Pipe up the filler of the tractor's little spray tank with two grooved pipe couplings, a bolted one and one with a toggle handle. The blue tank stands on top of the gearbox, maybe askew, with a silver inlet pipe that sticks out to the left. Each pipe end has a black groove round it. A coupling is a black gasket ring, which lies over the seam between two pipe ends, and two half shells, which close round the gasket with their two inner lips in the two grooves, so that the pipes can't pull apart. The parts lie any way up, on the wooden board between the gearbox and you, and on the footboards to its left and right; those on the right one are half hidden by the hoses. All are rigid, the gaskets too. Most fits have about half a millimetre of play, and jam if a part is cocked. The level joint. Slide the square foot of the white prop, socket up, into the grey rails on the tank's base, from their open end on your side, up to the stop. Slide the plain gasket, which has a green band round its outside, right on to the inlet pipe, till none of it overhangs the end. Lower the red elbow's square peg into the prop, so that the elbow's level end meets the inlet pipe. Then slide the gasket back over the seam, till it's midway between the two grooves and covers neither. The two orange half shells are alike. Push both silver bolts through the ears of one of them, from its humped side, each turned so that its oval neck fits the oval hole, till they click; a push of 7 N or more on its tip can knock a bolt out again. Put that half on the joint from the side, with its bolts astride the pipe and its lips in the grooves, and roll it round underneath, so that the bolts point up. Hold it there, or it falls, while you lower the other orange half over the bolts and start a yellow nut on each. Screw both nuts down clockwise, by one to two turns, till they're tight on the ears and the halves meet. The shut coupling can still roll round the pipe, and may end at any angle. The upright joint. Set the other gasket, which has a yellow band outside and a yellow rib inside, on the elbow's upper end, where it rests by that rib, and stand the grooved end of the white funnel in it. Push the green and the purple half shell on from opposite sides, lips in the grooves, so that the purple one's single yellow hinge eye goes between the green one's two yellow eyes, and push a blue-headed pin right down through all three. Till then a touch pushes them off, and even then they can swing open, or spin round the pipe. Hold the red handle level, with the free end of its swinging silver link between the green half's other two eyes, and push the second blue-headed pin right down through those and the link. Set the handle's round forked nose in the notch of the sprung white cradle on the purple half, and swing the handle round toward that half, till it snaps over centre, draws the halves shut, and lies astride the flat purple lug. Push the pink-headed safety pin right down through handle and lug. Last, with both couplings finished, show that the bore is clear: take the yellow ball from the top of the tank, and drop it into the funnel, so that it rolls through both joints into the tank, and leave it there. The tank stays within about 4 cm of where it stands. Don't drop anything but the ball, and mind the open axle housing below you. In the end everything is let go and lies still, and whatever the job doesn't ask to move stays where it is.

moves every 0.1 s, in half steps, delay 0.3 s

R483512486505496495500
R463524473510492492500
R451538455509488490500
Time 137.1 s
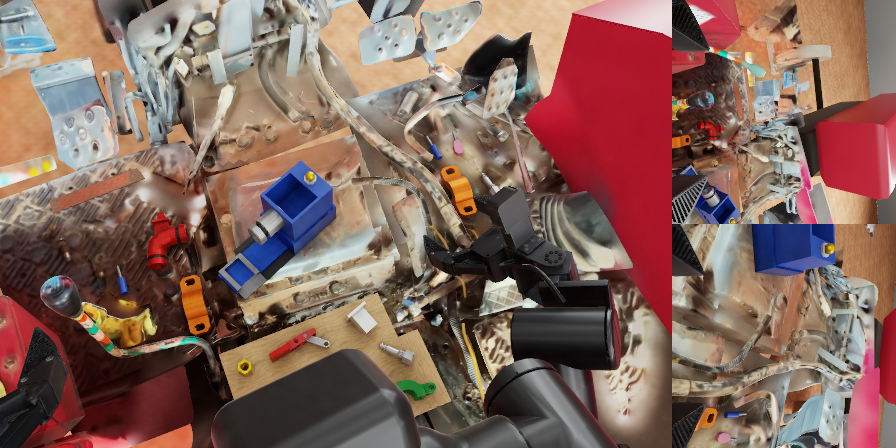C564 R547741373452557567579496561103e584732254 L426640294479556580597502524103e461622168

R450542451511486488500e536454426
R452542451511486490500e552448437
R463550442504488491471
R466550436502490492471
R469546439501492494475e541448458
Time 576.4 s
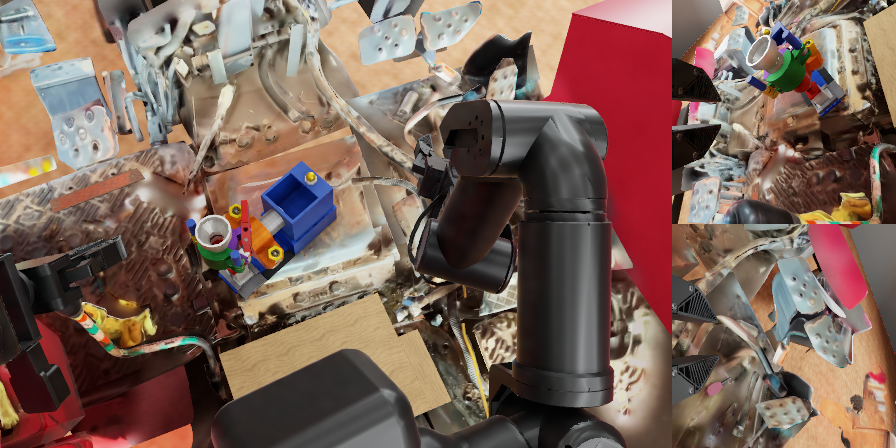C564 R551748415502554584597518486030e556639344 L430699341527571565407537499021e420597236

R548546538496488493500
R536528523498494493500e486522505
R530534520496492493500e478524505
R522548528492484492500
R539556534490486489500
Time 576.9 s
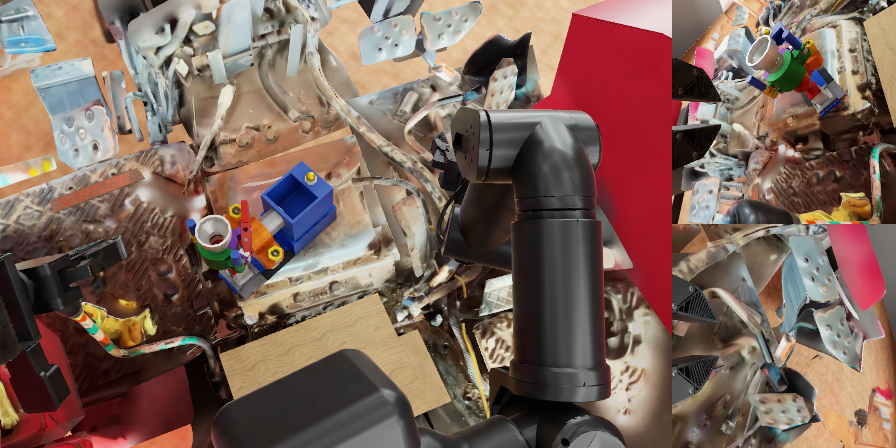C564 R559756422498556583599514493030e557645346 L430699341527571565407537499021e420597236

R526534521493492494500
R521536515493490494500e483532504
R519546517492484492500e476542505
R521548517492484490500
R518540512492488492500
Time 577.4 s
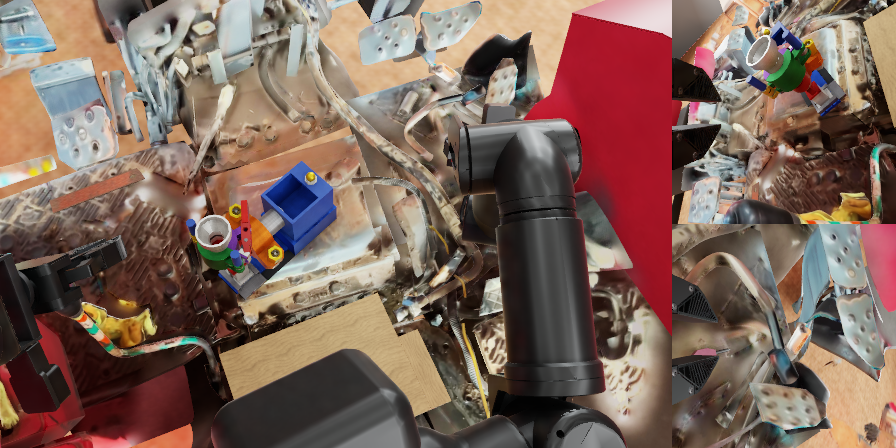C564 R564767428492563578600509503030e554653347 L430699341527571565407537499021e420597236

R511526507495494495500
R509520504497494497500e485524501
R506522501495494497500e484524500
R503520503497494495500
R501516502499494498500
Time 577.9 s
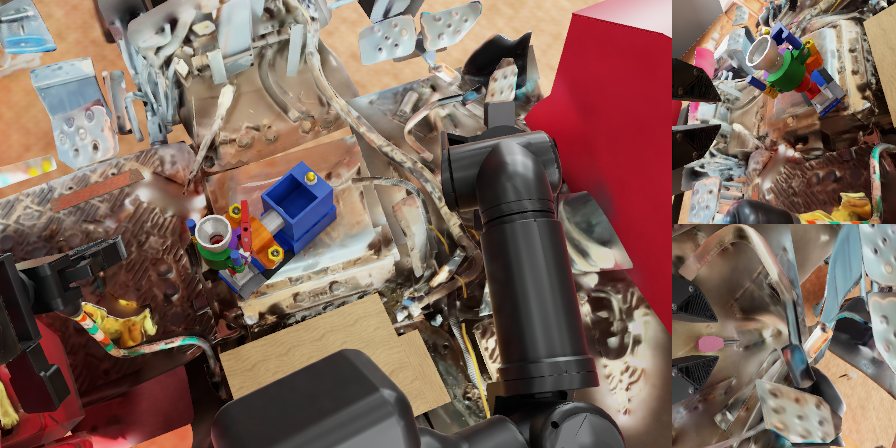C564 R568776431488567573599504512030e552661348 L430699341527571565407537499021e420597236

R502516500497496497500
R506514499497498497500
R504512501499496498500
R502512500498496500500e490518498
R502508500e488514499
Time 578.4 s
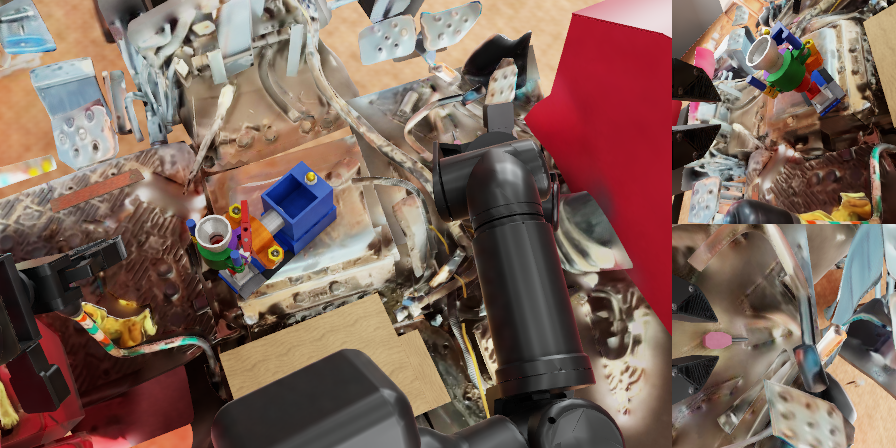C564 R569780431487570571599501516030e551665348 L430699341527571565407537499021e420597236

R498504500
hold
hold
hold
R496508509
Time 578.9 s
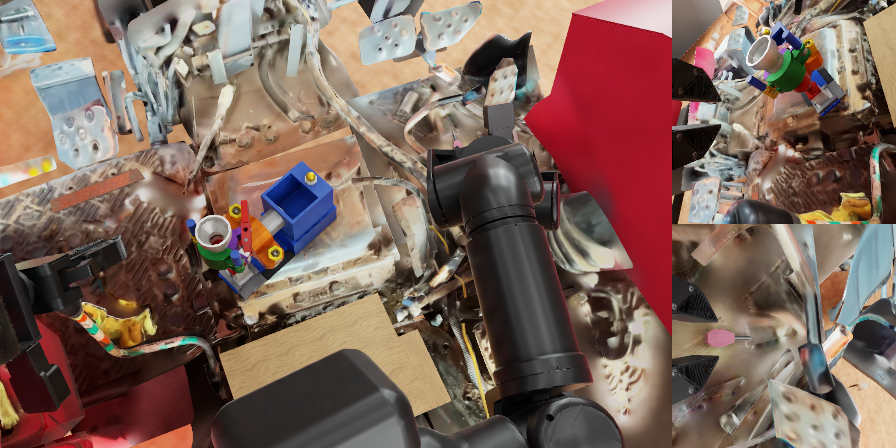C564 R569782431486570570598501518030e550668347 L430699341527571565407537499021e420597236

R493514519500500498500
R495518521
R494518517
R497516514
R499514512
R500512510
R498510508
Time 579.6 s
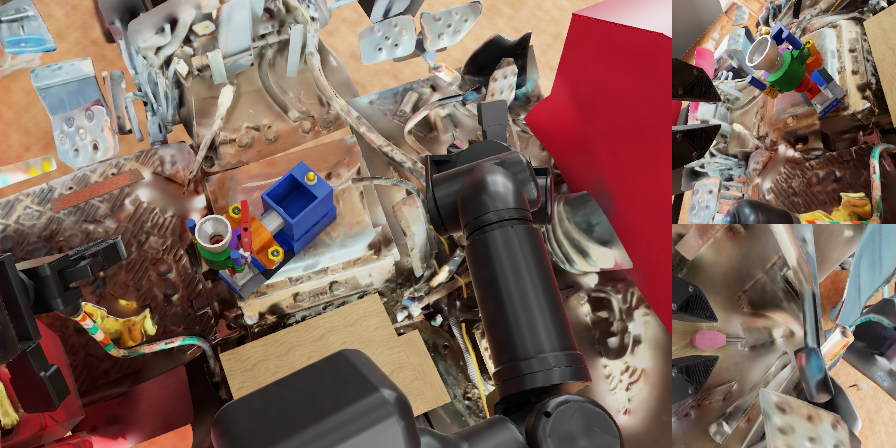C564 R568785436487570570598500518030e550672347 L430699341527571565407537499021e420597236

R499510506
R499508506
R501508506
R501506504500500500470
R502504500500500500470
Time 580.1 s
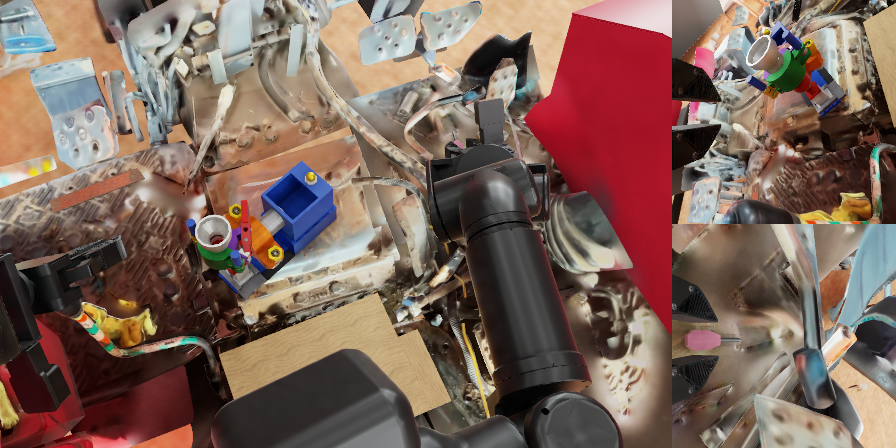C564 R567788438487570570598500518030e551675347 L430699341527571565407537499021e420597236

R500502498500500500479
R500502498500500500482
R500502498500500500482
R500502498500500500482
hold
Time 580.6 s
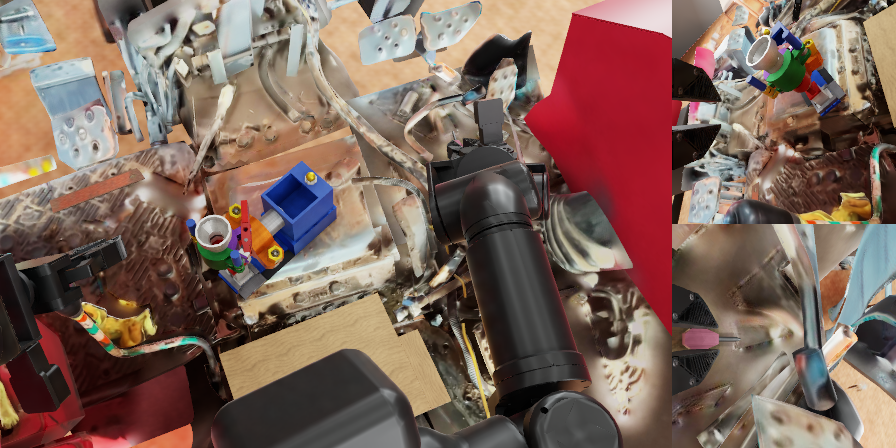C564 R567788439487570570598500519019e551675347 L430699341527571565407537499021e420597236

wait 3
R500482498
R502462500
R493444502494504507490
R487438503489510512490
R476438496484516517490
R465440492480520522490
R454436485480522524490
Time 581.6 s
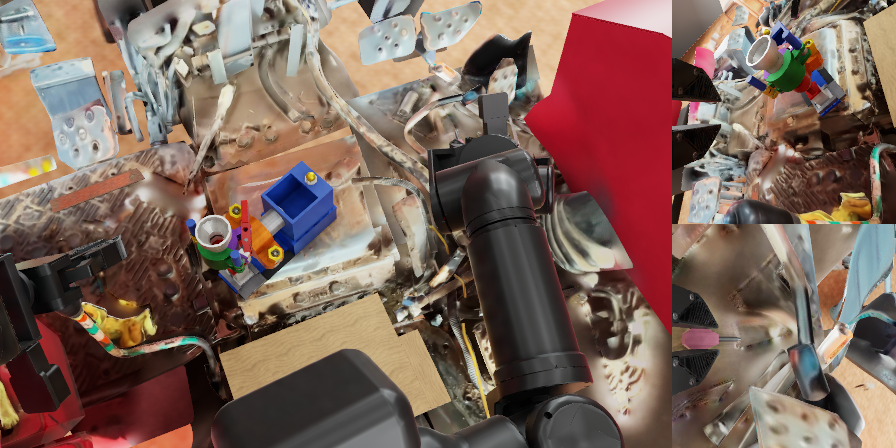C564 R567781436487574566599505514019e551666347 L430699341527571565407537499021e420597236

R449432480480522522490
R445430472481522520490
R438426468480524522490
R433426463480524522490
R431424463481524520490e536418472
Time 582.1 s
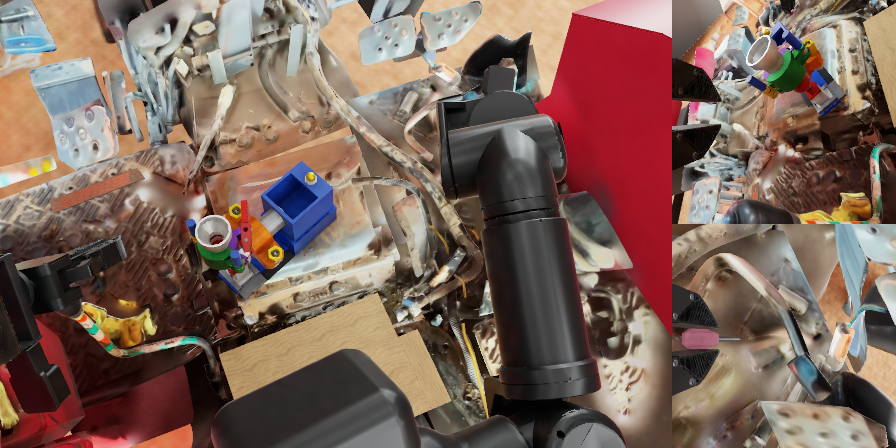C564 R557769428484584552597524491019e552646345 L430699341527571565407537499021e420597236

R428424458481524520490e545422468
R420420456480524524490
R421422452480524522490
R427424452483524521490
R426426447481524520490e536446461
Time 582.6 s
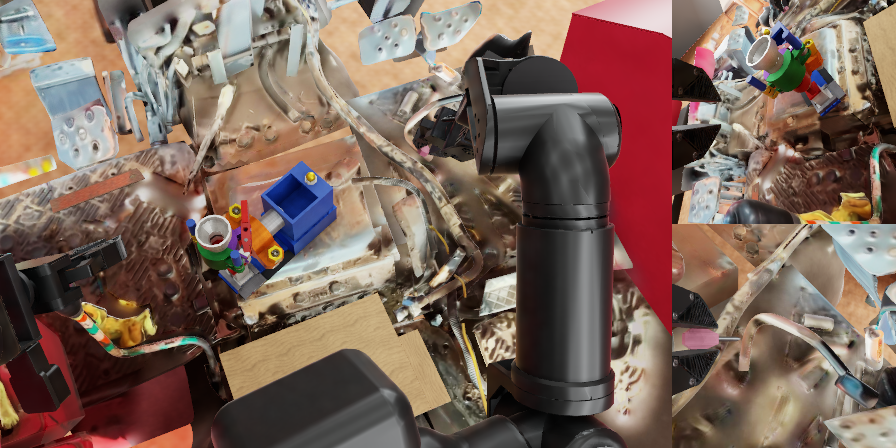C564 R541753415479590537586535463019e557628338 L430699341527571565407537499021e420597236

R426426447481524520490e540452462
R422426446480524524490
R425430445480524522490
R427434445481524520490
R427436443481524520490
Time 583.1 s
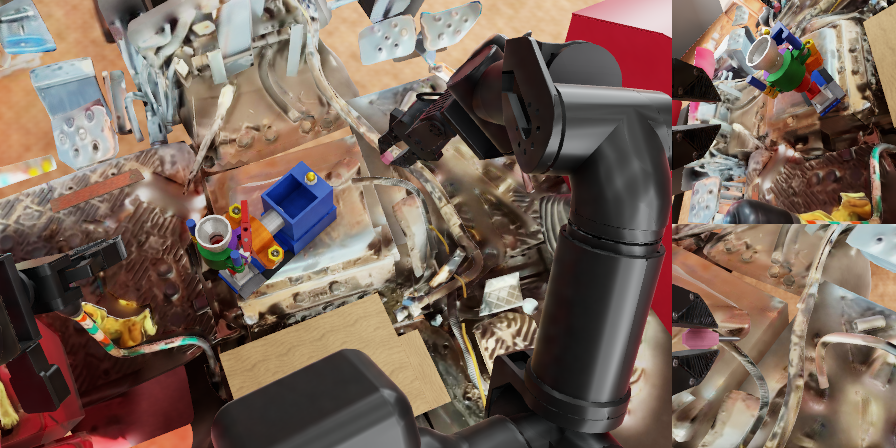C564 R523737400470592524567538437019e563615330 L430699341527571565407537499021e420597236

R438446450483520519490e524476471
R449454457486516515490e524484477
R451460464486516515490
R451462464486514515490
R452464462484516515490
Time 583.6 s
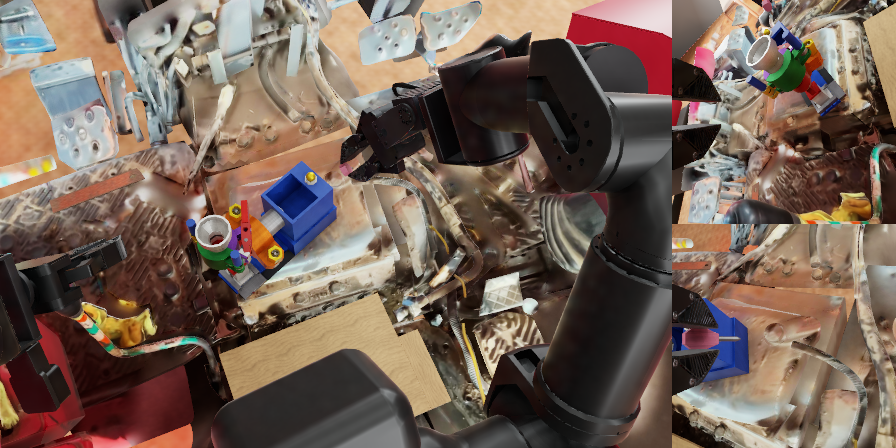C564 R507724386459590515546535418019e566608322 L430699341527571565407537499021e420597236

R455468464487514513490
R453470464487514513490
R450472461484516517490
R457476467487512513490e514498495
R457480467484514515490
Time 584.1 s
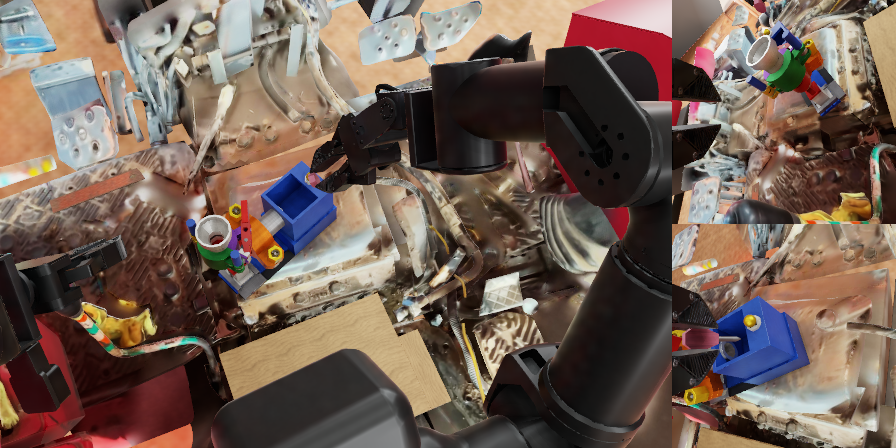C564 R495716376449586509529527408019e568605319 L430699341527571565407537499021e420597236

R445478462481516518490
R458484469487512513490
R463490475487510511490
R464494477485510511490
R466498477487508509490
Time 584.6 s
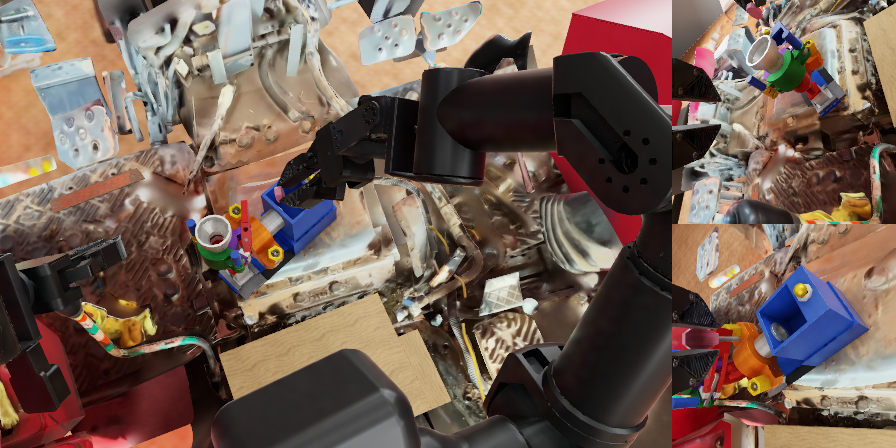C564 R483711367439579504514516402019e570605318 L430699341527571565407537499021e420597236

R473498483490508508490
R484498490494506507490
R487500493495504505490
R485500492495504505490
R485500494495504505490
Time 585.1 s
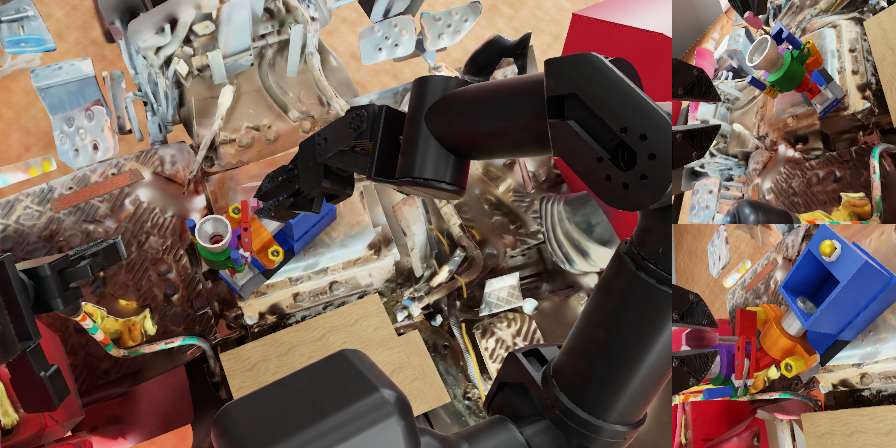C564 R475710362433574501506506400019e570606320 L430699341527571565407537499021e420597236

R489500495495504503490
R488500497497502503490
R488500497497502503490
R489500495495504503490
R492498498
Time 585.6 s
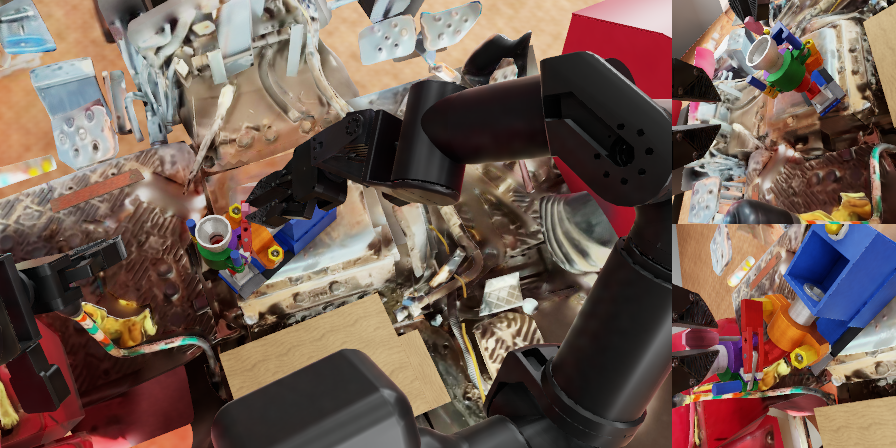C564 R472711360430572499504502400019e569607321 L430699341527571565407537499021e420597236

hold
hold
hold
hold
hold
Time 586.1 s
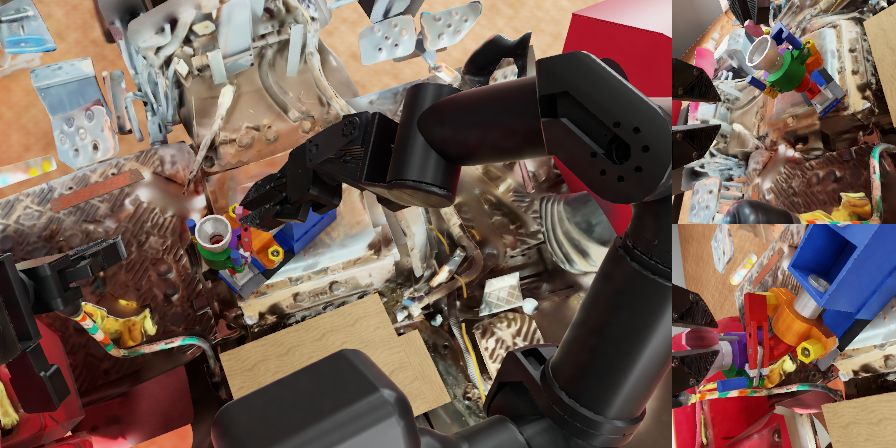C564 R471711359429571498502500400019e569608322 L430699341527571565407537499021e420597236

R501504502
R501508504
R501512504
R501510504
R501508504
R501506504
R501506504
R499506504
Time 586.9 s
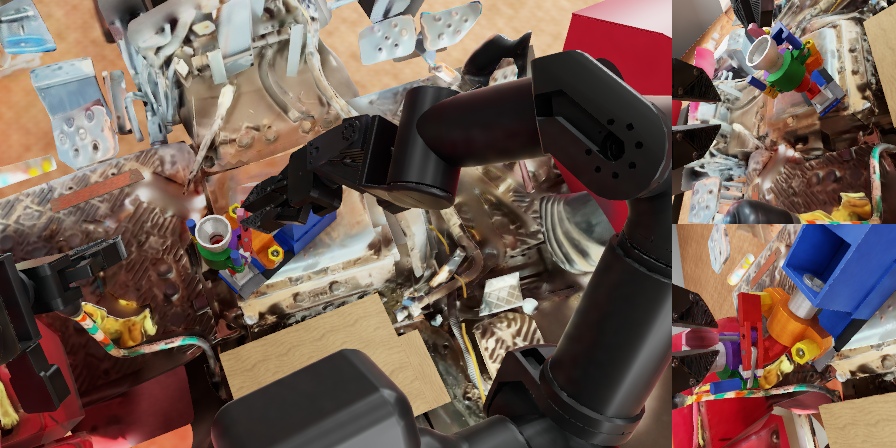C564 R471713359429571498502500400019e569609323 L430699341527571565407537499021e420597236

R499506504
R501506502
R501506502
R501506502
R500508502
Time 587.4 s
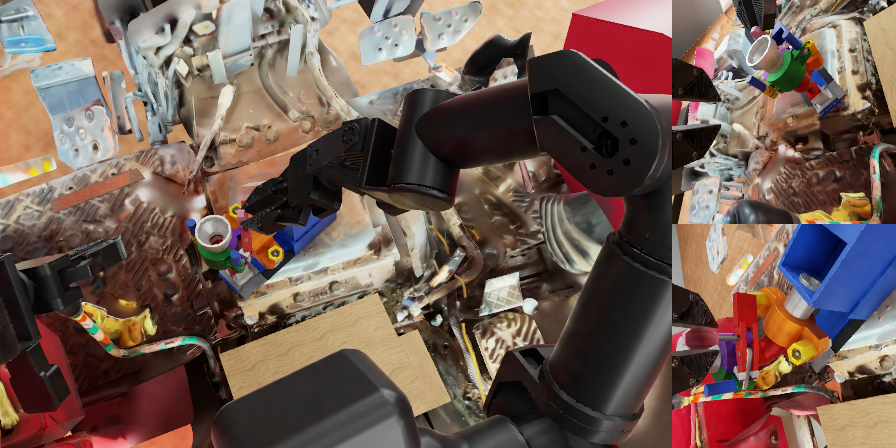C564 R471714359429571498502500400019e568610324 L430699341527571565407537499021e420597236

R500510502
R500510502
R500510502
R500510502
R500510502
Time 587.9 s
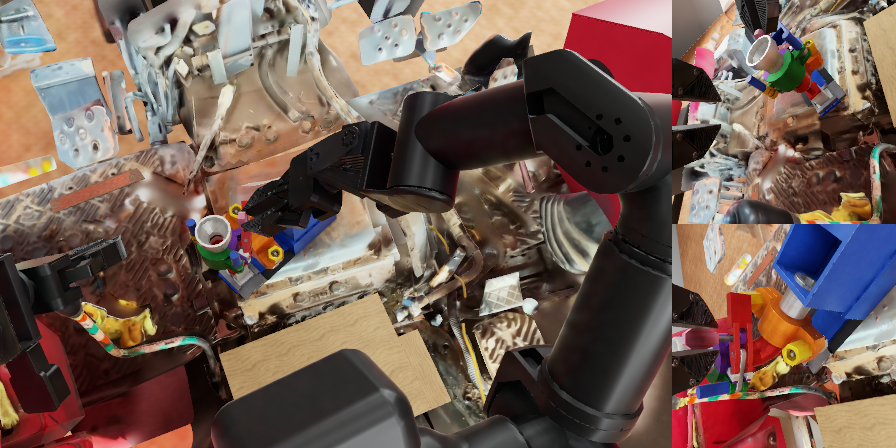C564 R471716359429571499502500400019e568611325 L430699341527571565407537499021e420597236

R500510502
R500510502
R500510502
R500510502
R500506502
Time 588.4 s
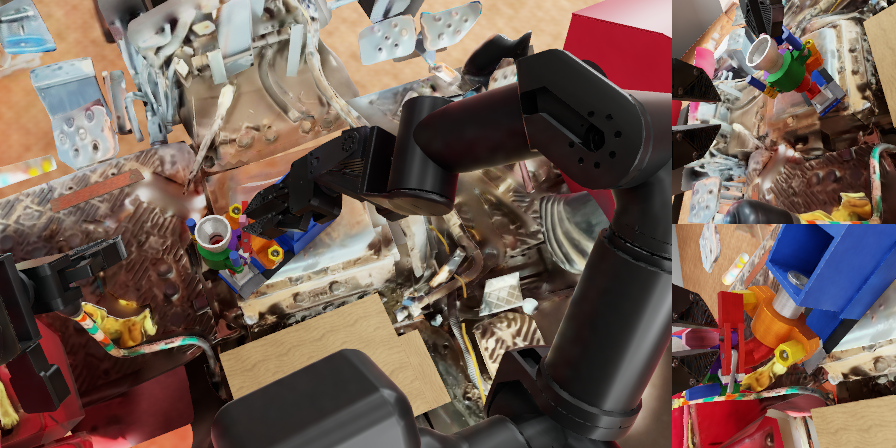C564 R471719359429571499502500400019e567612326 L430699341527571565407537499021e420597236

hold
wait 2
R502500500500502500518
R502500500500502500518
R500500500500500500516
R500500500500500500507
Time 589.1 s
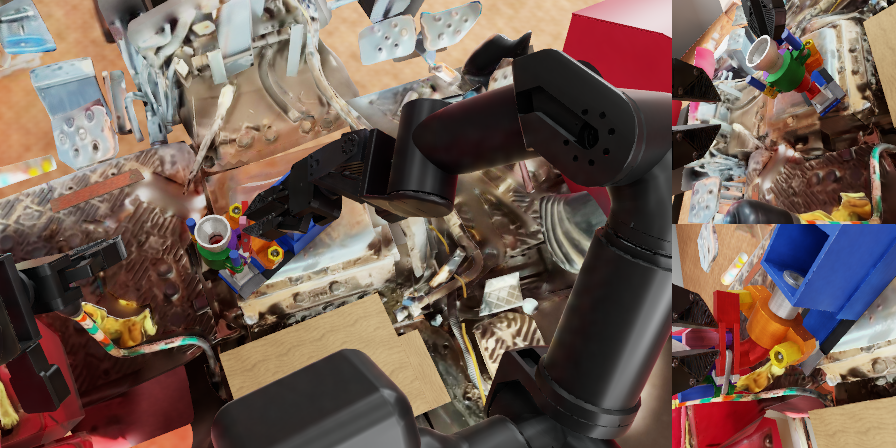C564 R471720359429571499501500400020e567613327 L430699341527571565407537499021e420597236

hold
hold
hold
hold
hold
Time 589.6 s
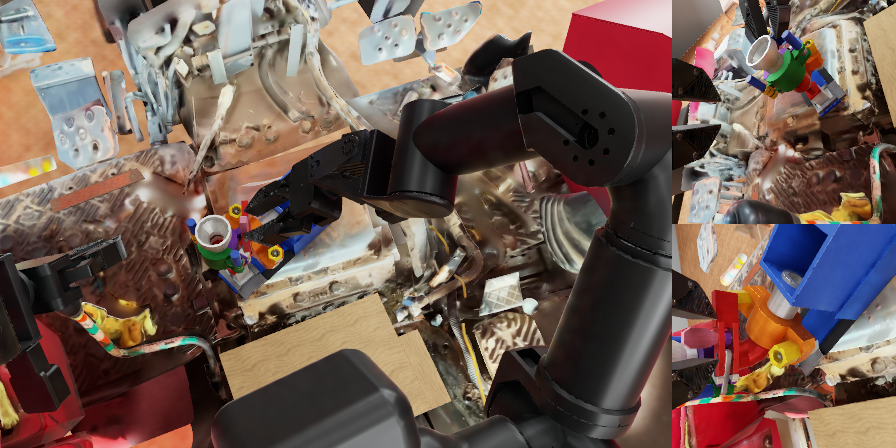C564 R471720359429571499501500400036e568612327 L430699341527571565407537499021e420597236

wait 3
R508492502
R516484502
R525474500
R529470499
R526474502506494493500
R521482505512490486500
R515490514515484479500
R513496522516480475500
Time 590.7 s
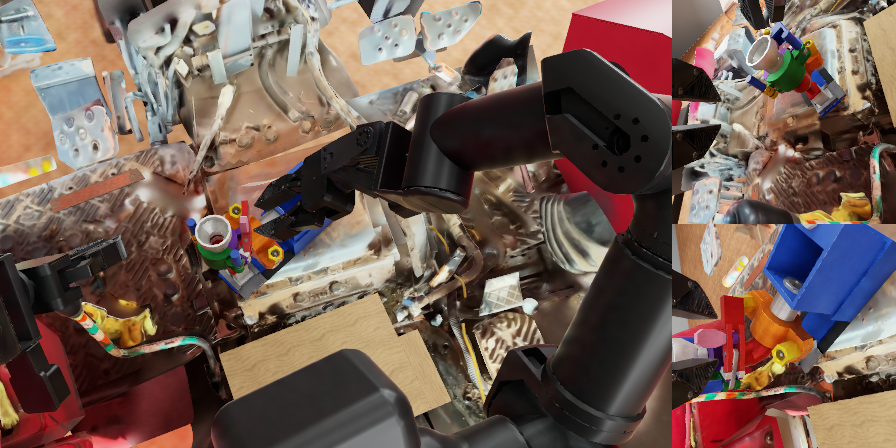C564 R477715359431572498503501400036e570609323 L430699341527571565407537499021e420597236

R513502532518480476495
R514506536516480475495
R517510539514478475491
R517512539514478475493e473512516
R517514541512478474493e480518522
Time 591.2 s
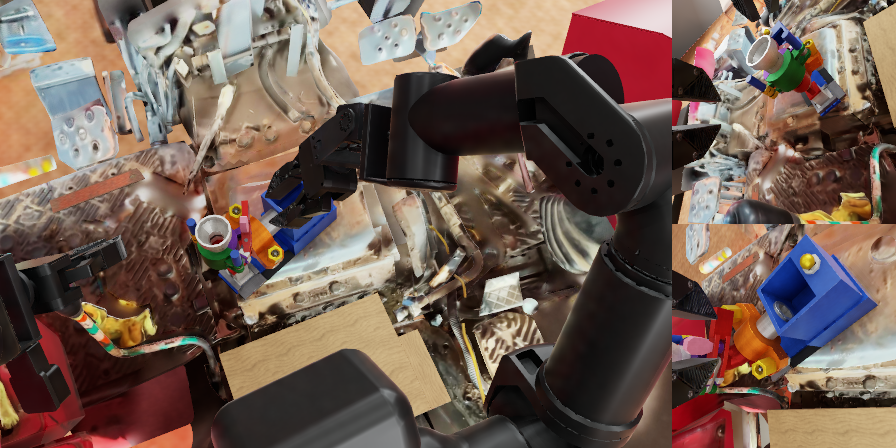C564 R481715365448585499521512403033e562605319 L430699341527571565407537499021e420597236

R511510540508476477495
R515512541508476475500
R517514541508476475500
R515514539508476475500e481528528
R516514537506480477500e492532533
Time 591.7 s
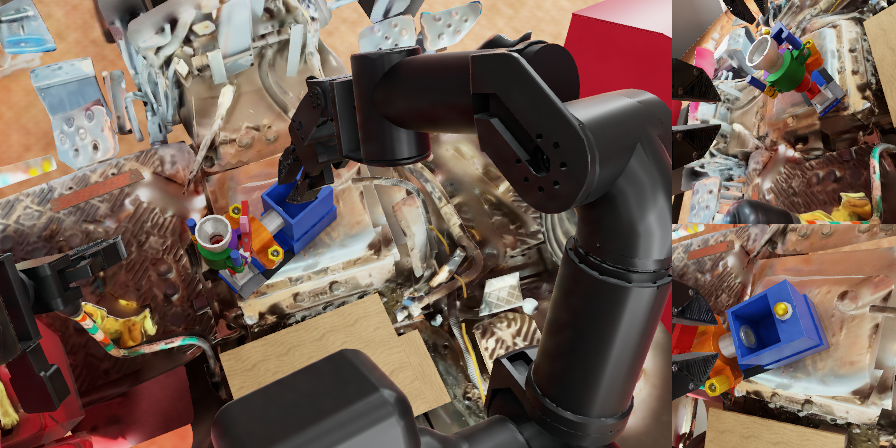C564 R486718375469595499544514411024e554608323 L430699341527571565407537499021e420597236

R502508519501488488500
R502506517500488490500
R506506518501486488500
R506506518503488488500e501522521
R507506514502490490500e509524521
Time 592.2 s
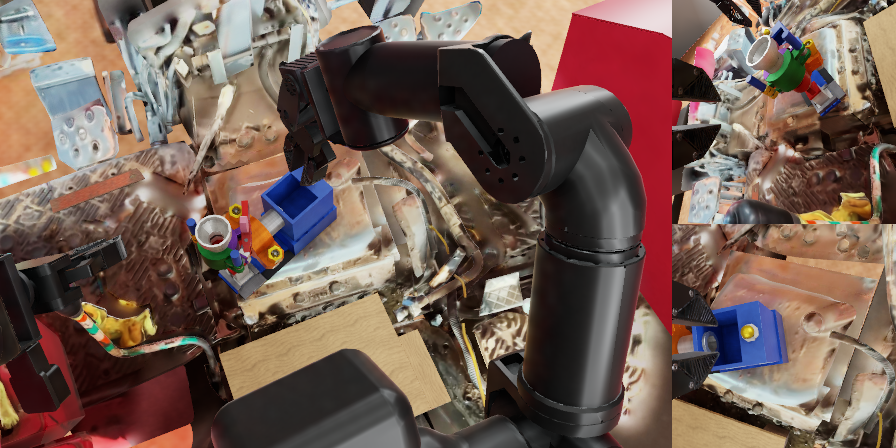C564 R490721382487599500561508421024e549613328 L430699341527571565407537499021e420597236

R499504506499494496500
R501504506499494496500
R504504509499492494500
R505504512500492492500e502520517
R505504512500494492500e508522518
